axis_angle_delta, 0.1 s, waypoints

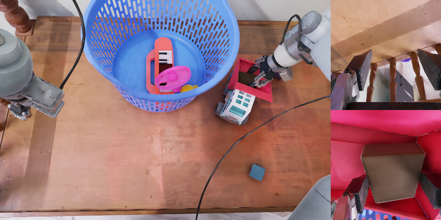R 551 -336 90, -3 37 -93, -97 23 12, 61. L 389 306 259, 17 24 -96, -91 41 -6, 59. Camera 144 2 865, 35 -5 -93, -1 -100 5

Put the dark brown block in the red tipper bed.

right position: -0.1 0.0 -0.1; rotation: 0.15 0.81 0.56 0.2; gripper: 2.0
left position: 0.0 0.0 0.0; rotation: 0.80 -0.11 0.59 0.2; gripper: 6.0
